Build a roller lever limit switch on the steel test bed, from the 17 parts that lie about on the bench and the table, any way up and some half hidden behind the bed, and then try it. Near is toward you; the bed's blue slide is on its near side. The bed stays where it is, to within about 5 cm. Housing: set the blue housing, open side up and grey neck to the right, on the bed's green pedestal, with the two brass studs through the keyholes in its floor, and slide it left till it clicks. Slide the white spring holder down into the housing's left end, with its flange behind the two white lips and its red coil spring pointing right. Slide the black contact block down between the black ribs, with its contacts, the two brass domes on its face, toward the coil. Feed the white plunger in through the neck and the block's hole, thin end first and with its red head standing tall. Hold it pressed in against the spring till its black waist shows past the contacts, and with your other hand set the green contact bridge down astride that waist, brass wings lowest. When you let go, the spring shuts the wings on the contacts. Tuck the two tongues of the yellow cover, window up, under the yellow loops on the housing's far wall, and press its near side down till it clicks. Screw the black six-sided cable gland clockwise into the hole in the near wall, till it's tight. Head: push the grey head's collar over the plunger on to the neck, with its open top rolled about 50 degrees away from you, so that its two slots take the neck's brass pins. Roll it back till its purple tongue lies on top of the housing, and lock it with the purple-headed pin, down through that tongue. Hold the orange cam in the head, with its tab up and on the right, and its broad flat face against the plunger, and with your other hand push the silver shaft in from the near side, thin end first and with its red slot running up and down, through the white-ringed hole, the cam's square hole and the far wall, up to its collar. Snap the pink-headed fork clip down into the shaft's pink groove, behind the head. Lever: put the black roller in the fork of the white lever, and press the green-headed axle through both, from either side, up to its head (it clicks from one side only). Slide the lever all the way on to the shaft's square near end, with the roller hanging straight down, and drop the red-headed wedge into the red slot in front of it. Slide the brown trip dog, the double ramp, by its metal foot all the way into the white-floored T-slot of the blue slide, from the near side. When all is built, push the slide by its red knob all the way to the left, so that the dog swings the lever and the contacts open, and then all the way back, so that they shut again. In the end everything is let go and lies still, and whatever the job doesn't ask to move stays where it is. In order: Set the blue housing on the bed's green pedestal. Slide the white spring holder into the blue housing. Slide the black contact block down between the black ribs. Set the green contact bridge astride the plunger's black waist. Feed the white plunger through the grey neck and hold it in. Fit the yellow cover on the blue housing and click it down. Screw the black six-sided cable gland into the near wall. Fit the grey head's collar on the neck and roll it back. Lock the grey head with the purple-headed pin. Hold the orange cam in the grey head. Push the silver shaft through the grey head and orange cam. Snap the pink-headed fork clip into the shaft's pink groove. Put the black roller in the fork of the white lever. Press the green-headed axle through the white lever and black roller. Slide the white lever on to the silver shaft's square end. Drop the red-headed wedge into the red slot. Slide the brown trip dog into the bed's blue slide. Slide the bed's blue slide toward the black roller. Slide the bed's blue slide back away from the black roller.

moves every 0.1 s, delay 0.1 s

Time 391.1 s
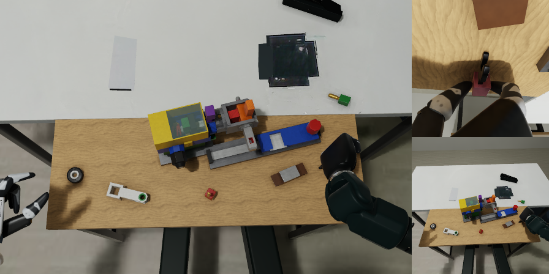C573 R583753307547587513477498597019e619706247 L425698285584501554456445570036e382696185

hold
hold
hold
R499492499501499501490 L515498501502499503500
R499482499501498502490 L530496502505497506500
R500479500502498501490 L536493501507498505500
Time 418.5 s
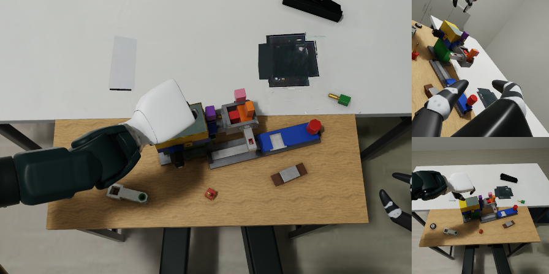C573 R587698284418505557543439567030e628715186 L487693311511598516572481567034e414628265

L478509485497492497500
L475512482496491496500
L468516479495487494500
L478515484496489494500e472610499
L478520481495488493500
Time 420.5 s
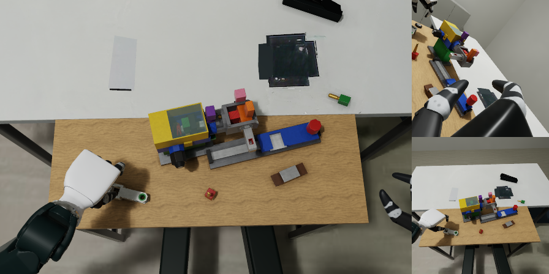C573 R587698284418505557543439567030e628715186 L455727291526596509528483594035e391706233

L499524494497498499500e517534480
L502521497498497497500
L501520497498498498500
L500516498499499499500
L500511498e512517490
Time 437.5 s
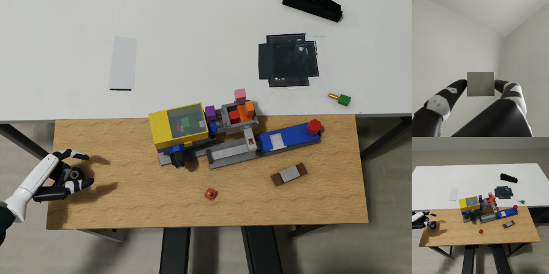C573 R601622298429484568483410461031e643669225 L440722297593530523468531589051e376669220

R509531500488499505490 L475522497502497512500
R501533500490498504490 L478520496502497511500
R494536499491498504490 L479520497503498512500
R490538498492497505490e498527493 L477522496502498513500
R485539499492497504490e496533495 L478521497502497513500
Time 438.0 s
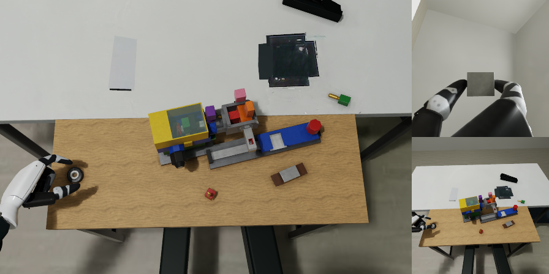C573 R602635298428489569490404474031e644672219 L430731297585545528460519590051e376668219

R481541500492498504490 L480521497502497513500
R479541500493499504490 L483521497502498513500
R487526499496499503490 L491514498501499507500
R486523499497499502490 L494513499502499507500
R481525500497500502490 L492514500503498510500
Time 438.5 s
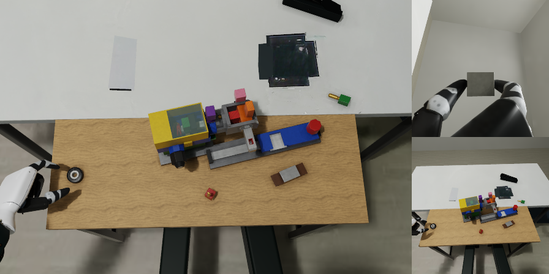C573 R594651298427491568497401483031e642685217 L421740296572561534453506588051e376670218

R479526499497499502490e490531500 L493516499502498510500
R484522499497498502490e490528501 L498513498501500507500
R487517499498499503490 L502510500501500504500e502503509
R487516499 L503507501e502501510
R489512499499499502490 L505505502500500502500
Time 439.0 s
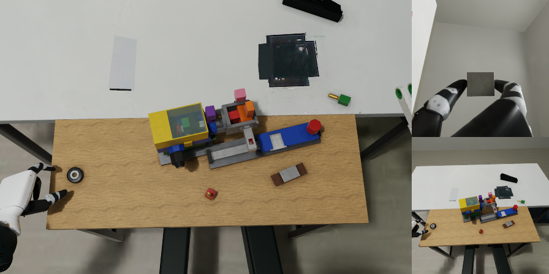C573 R587659298427492568498401487031e640694217 L418746296562569538451497587051e376673220

R491511500 L504503504
R493508500 L504502503501500501500
R494507500 L503503501
R494507500 L502503501500500501500
R494507500 L502503501500500502500e502497509
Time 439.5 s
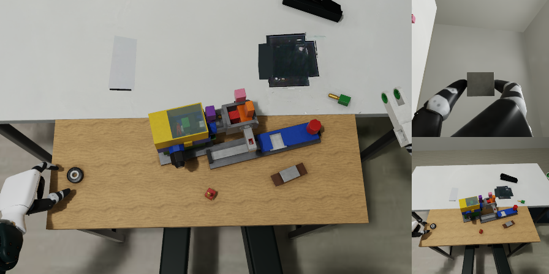C573 R583664298427491567500401487031e638699218 L419748297560570538450495587051e377674222

R494506500499500500490 L503502501e502496510
R496505500 L503500502
R498503500e497507499 L503499502
Re497506499
hold
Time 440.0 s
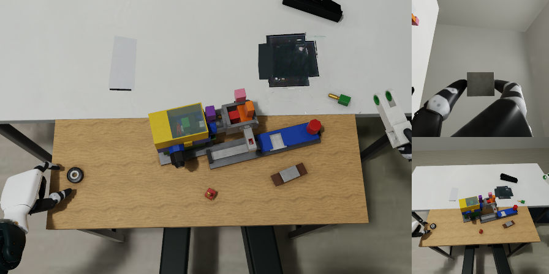C573 R581666298427492568500401488031e637701218 L419748298559571538451494587051e377673225

hold
hold
hold
hold
hold
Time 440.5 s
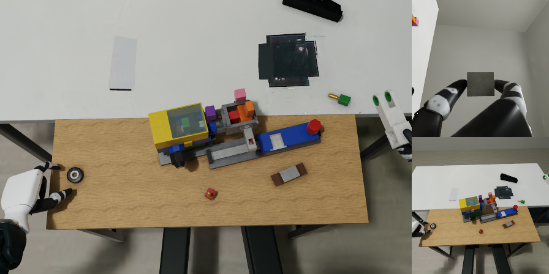C573 R581666298427492567500401488031e636701218 L420749298559571538450494587051e378674225

L504504504501501500500
L507507506
L507508507
L505506506
L504505505e504501512
L505505504e504500513
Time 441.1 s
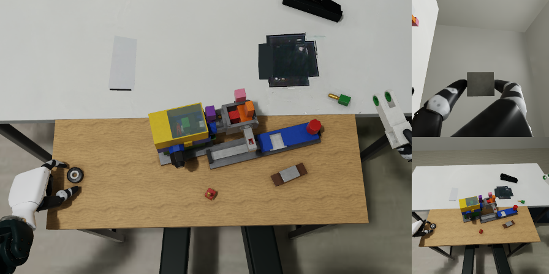C573 R581666298427492567500401488031e636702218 L422751299560570538451495587051e378677227

L504503504
L504502504
L503503503
L503504502
L502503502e504497512
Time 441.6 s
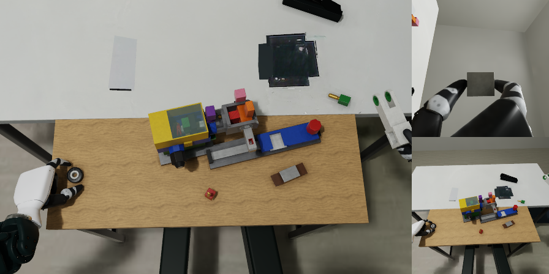C573 R581666298427492567500401488031e636702218 L424753301560570538452494587051e380677231

L500502501500500501460e503495510
L500500502501501501460
L500500502501500500468
L499500501500500500469
L500499500500500500469
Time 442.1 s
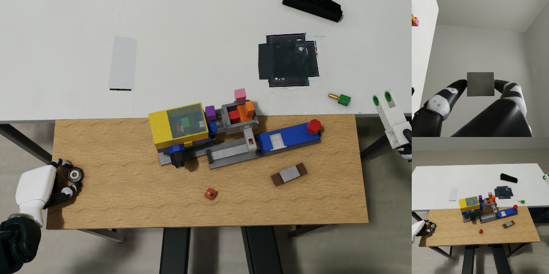C573 R581666298427492567500401488031e636702218 L425754301559571539451493587037e380676233

L500500500500500500469
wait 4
R492503499504497495490 L500488500501501499490
R483507498509495489490 L500477500501501497490
R474508497511494488490 L500467501501506498490
R468506496512494489490 L501463503501510499490
R474503497509495493490 L500470505502509500490
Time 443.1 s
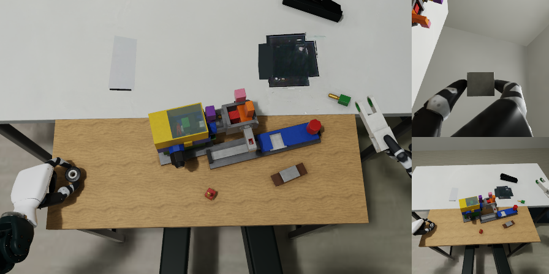C573 R575671297423498564487403480031e635702221 L425749300563569536454496589037e379672232

R474503497508495494490 L502474506502509500490
R469506495509494491490 L506476505501512501490e500480500
R468506495508494492490e494498517 L505476505501512501490e501481501
R468504495509495493490 L504476507501512501490
R467505495510495492490 L506477507501512501490
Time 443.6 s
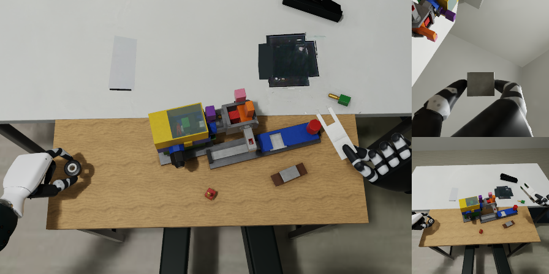C573 R561677296418504557473409467031e632703228 L428736301569568523472496596037e379662230

R466506495509495493490 L507479507501512502490
R465507495508495493490 L507479506501512501490
R464507496509495492490e490496522 L508479507501512501490
R463507495509494492490e490494523 L508479507502512501490
R464504496509495492490 L509479507502513501490
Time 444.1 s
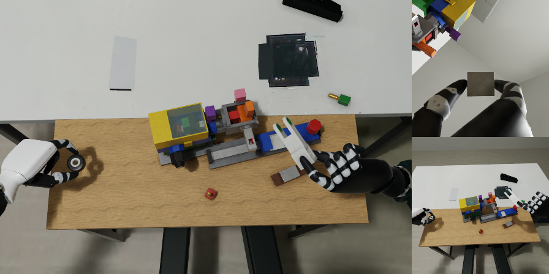C573 R545684294415510552462420454031e628704236 L433728302572569507493498600037e379658231

R464503496510495492490 L510481506501513501490
R462505495509494492490 L512481506501513501490
R462506494508494493490 L513482505501513501490
R461506494509494492490e483492526 L513482505501513501490
R461507494509494492490e483489527 L513483505501513501490e504504511
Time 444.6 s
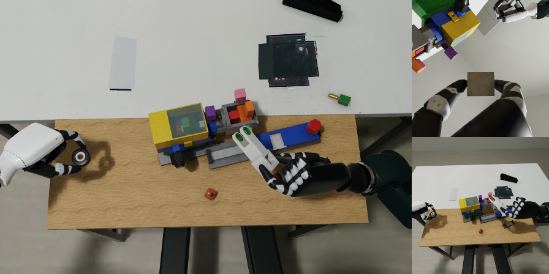C573 R527692292414520547452436440031e620703247 L438719303571569489517498598037e381656235

R462504495510494492490 L514484504501513501490e504506511
R462502496510494493490 L516485503501512500490
R462504494509494492490 L515489501500512500490
R461506493508494492490e476487527 L517491499500513500490
R460506494509494492490e474483528 L518490499501512500490
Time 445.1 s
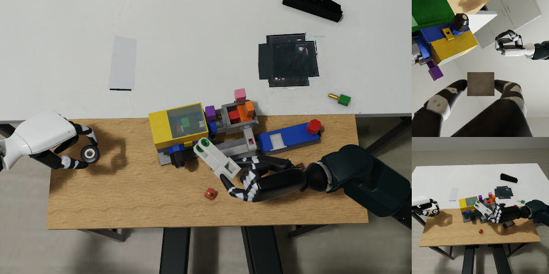C573 R510699290415529544448453429031e611700258 L445712303567570474538498592037e383658240

R462503495510494492490 L519492497501511500490
R462501496510494492490 L516498495500506500490
R461505494510494491490 L514502493
R464506494508494492490e470478524 L510502493
R467502493507494493490e471474523 L506501496e499509498
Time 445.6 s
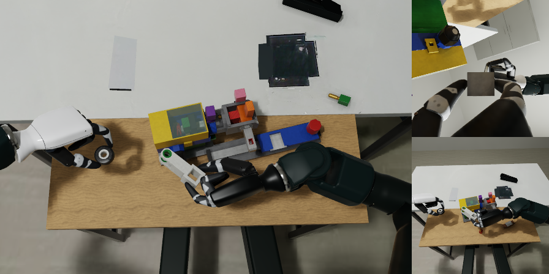C573 R494706288417538542447473419031e599695269 L452709301563570466549498587037e384663243

R472498497508495493490 Le499510498
R476496498508496495490
R480500497506496495490 L499503499
R485501496504497496490e485480511 L499502499
R488500497504497496490e487475510
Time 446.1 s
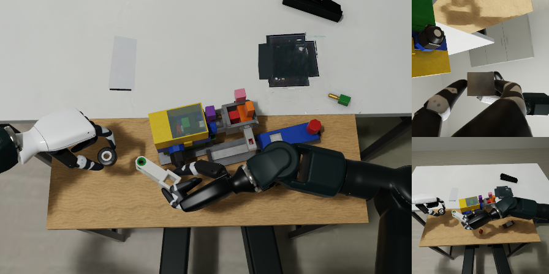C573 R483709287419543540450487414031e589687276 L453709301563570467549497587037e384665243

R490496499505497496490
R489494501505498497490 Le500508499
R490498499505497496490 Le500510499
R491501498504497495490e486478507
R491500498504497495490e486475507
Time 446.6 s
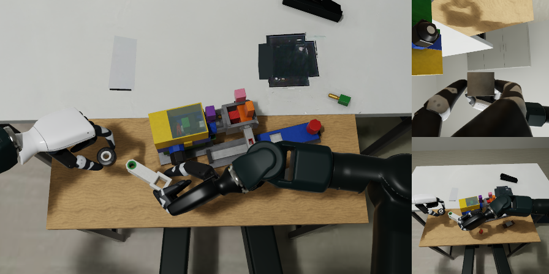C573 R479710286421547540453496412031e584680280 L453709301563570467549497587037e384667242

R492494500504498498490
R494492500
R498497500
hold
hold
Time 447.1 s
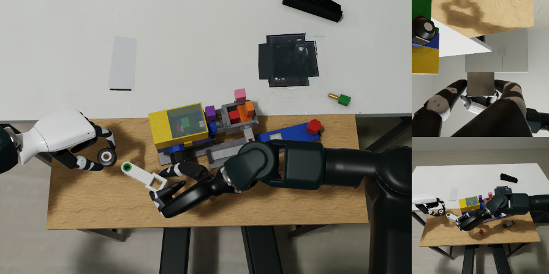C573 R477710286422548540454501411031e581674281 L453709301563570467549498587037e384668242

hold
hold
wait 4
L503500499
L505500498501500499490
L506500497
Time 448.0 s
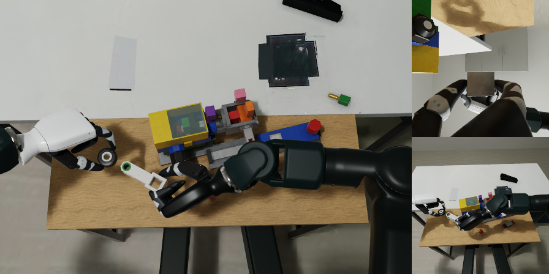C573 R477710286422548540454501411031e580674281 L454710300563570466549498587037e384668242

L506500497501499498490
L506500498
L506500497501499498490e499509497
L504500498e499510497
L504501498
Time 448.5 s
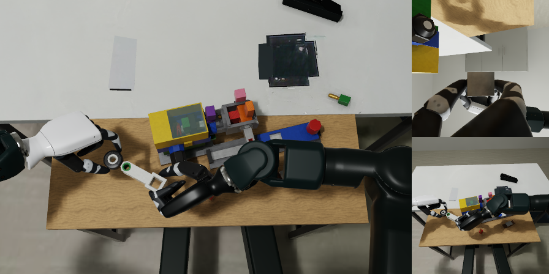C573 R477710286422548540454501411031e580674281 L456710299564569468548496588037e383669242

L503502497
L504500498
L504499498
L504499498
L504499498
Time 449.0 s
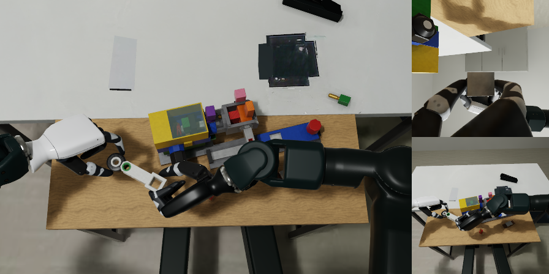C573 R477710286422548540454501411031e580674281 L458710298565569468548496588037e383671241

L504499499
L504499500e501507500
L504499499e501508500
L504499498
L504499498
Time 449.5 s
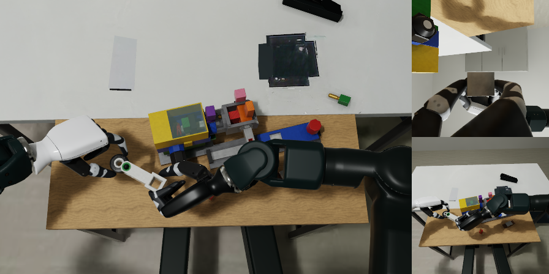C573 R477710286422548540454501411031e580674281 L459710297565569468548495588037e383673241

L505499498
L506499497
L507499496
L507499497
L508499497
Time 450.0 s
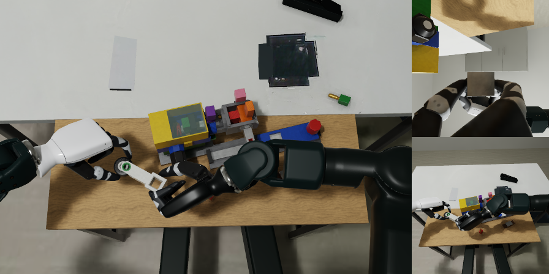C573 R477710286422548540454501411031e580674281 L462710296565569468548496588037e383673241

L509499496
L508498496
L507499496
L507499497e501506501
L507499497e501507501
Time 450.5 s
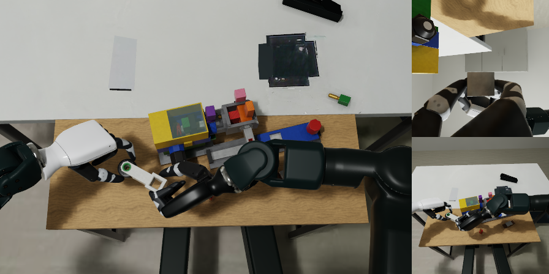C573 R477710286422548540455501411031e580674281 L463711295565570469547496588037e383673241

L507499496
L507498496
L507498496
L506498496
L506498496500502498490
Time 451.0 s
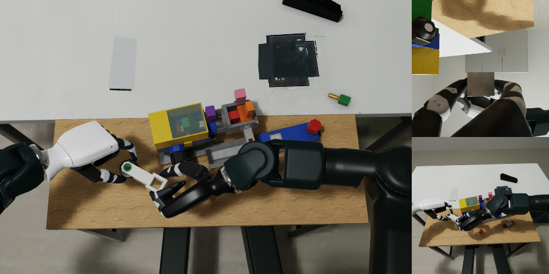C573 R478711286422548540454501411031e581674281 L464711295565570470546496589037e384675241

L506497496500502498490
L506497496500503498490
L500500500500500500490
L500500500
hold
hold
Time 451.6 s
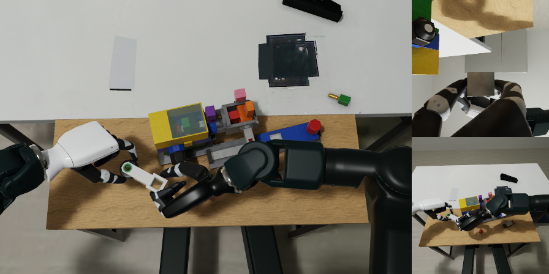C573 R478711286422549540455501411031e581674281 L464711295565570469546496589037e384675241

hold
L498499500
L496499500
L496499500
L497500500
L498500500
L498499501
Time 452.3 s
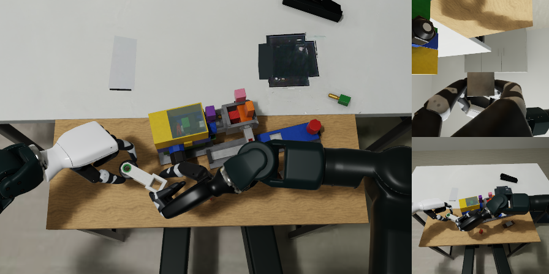C573 R477710286422548540455501411031e580674281 L464711295564570469547496588037e383675241

L498499501
L498499501
L498500500
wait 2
L501500500
L502500499
L503500498
L504500498
L505500497
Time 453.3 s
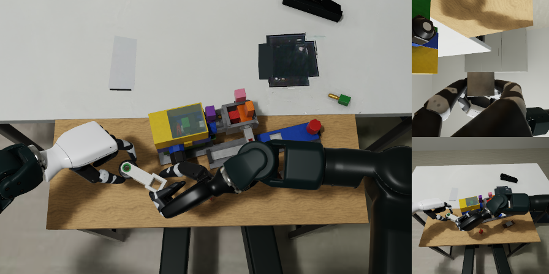C573 R477710286422548540455501411031e580674281 L464711294565570470546496589037e383674241

L505499498
L504499498
L504499497
L504500497
L504500497
L504499498
L504499498
L504500497
L502500498
L501500499501500500490
L501499499501500500516
L502499499501501500516
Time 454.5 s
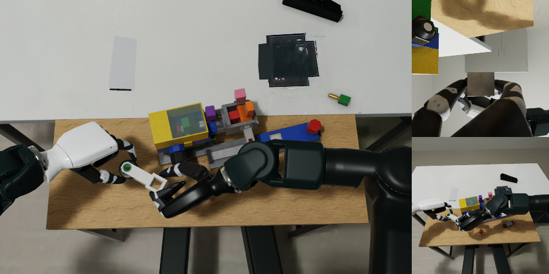C573 R477710286422548540455501411031e581674281 L464711295565570471545496589037e383674241

L502500499500501500514
L501500500500500500505
L498501503
L498501502
L498501502
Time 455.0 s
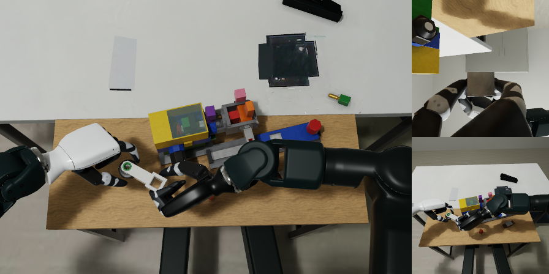C573 R477710286422548541454501411031e580674281 L465711293565570470546496589041e383674241

L499500502
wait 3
L495490502
L491479504
R497510501499507500490 L486475503504496496500
R494521503499515500490 L483475502508492492500
R493533501499516500490e492518498 L478485496508489490500
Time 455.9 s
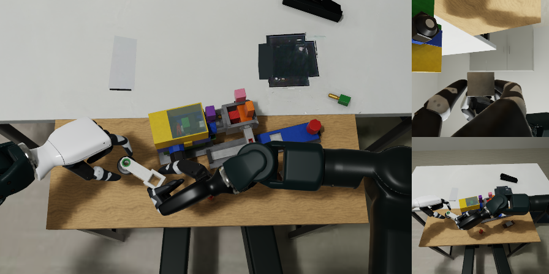C573 R476711288425546547448502415031e580675281 L462703296569568475542490590041e382671238

R493541498498515500490e489523497 L477494492507489490500
R494528498498510500490 L483500491503493494500
R492526498498509501490 L483502491503494494500
R492533501499512501490 L483499492506492492500
R492532500499510500490 L483501492504492494500
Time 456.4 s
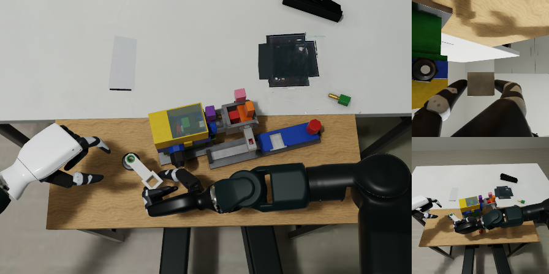C573 R473725291438546563429501429031e576684280 L454698294581558495525473593041e377667224

R493537496497510500490e486526493 L482504490503493494500
R493538499498512500490 L481502491505493492500e497496476
R493532499499510500490 L482505491504493494500e498497479
R494530496499506500490 L480506490504491493500
R496532496499505500490 L477505489506490491500
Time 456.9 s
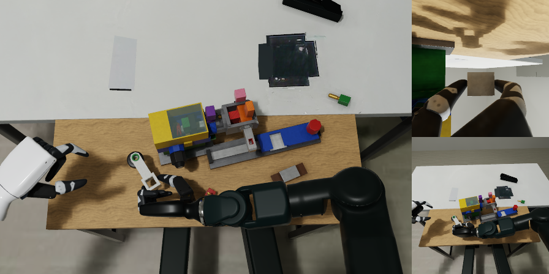C573 R471740293450547573417500444031e570696277 L445697292588546512508461592041e375665213

R498530497499504500490 L476506487507489490500
R499526496 L476508487506489489500
R500515497 L477509487505489489500
R501507498 L479509489505490491500
R500503498 L486508491503493494500
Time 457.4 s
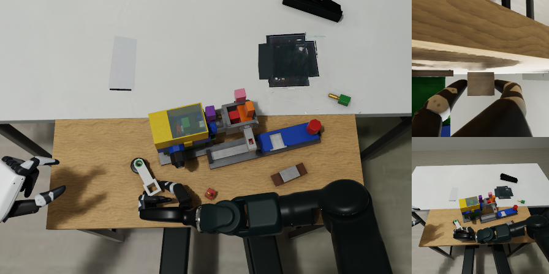C573 R470751292454548575415500448031e568704273 L434696288590525534483448584041e375664206

L489507493502494494500e500516488
L491504494503495493500e500519487
L491504494504495493500
L492504495503495495500
L495502497502497497500
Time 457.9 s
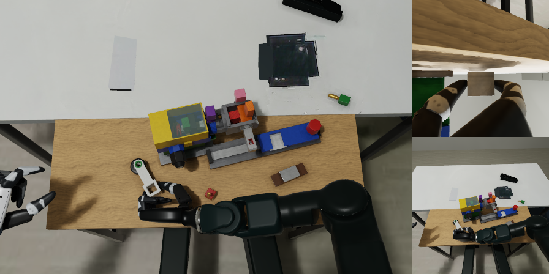C573 R470751291454548575415500447031e568704273 L429698286589514544470446579041e375669201

L496502497503496496500e503520486
L494501497505494494500e505530481
L493504495505493492500
L495505495503495494500
L497503498501498498500
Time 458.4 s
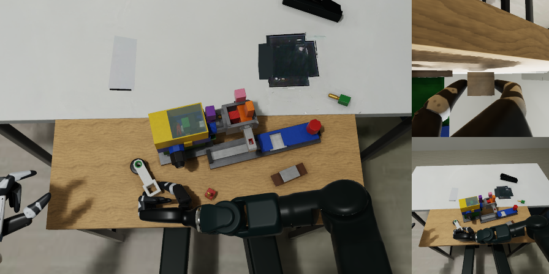C573 R470751291454548575415500447031e568704273 L426698285585502553457444571041e376679196

Le502508493
Le502507494
hold
hold
hold
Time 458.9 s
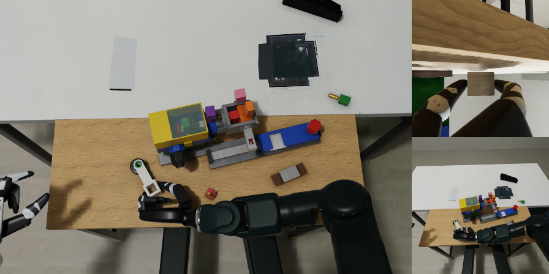C573 R470751291454548575415500447031e568704273 L425698285584501554456444570041e377682194

hold
hold
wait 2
R500502500
R500503501
R500504501
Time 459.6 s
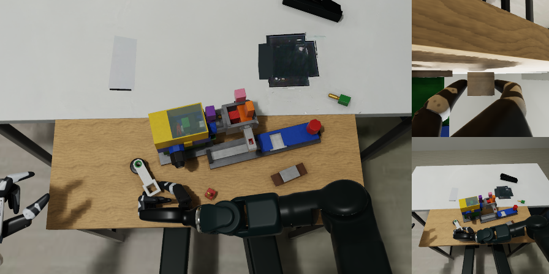C573 R470751292453547575415500447031e568704273 L425698285584501554456444570041e377682193

R500505501
R501504500
R500502499
hold
hold
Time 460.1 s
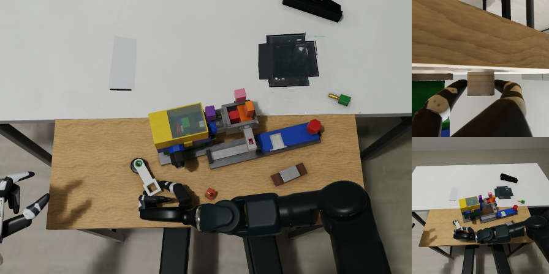C573 R470752292453547575415500447031e567705273 L425698285584501554456444570041e377682193

hold
hold
R501500500500500500524
R501500500500500500524
R501500501500500500518
R500500501500500500505
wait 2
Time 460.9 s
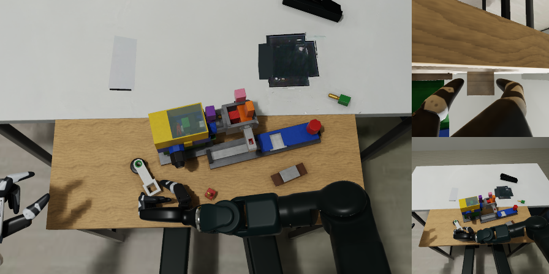C573 R470752292453547575415500447042e568705273 L425698285584501554456444570041e377682193

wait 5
R506494491
R512488482
R517472483498505502491
R520460490496511503491
R523456499494515505500
R525459504494516506500
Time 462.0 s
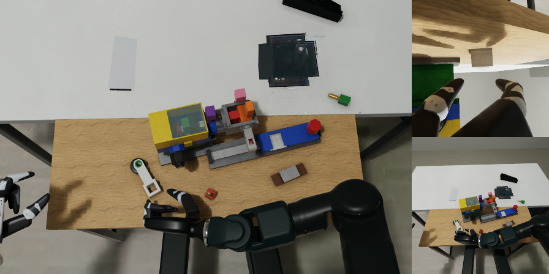C573 R476740286459549577410494456041e573703273 L425698285584501554456444570041e377682193

R530466510494517505500
R532471512494517505500e518487503
R534476514494518505500e518488502
R534476517494518505500
R534479518494517505500
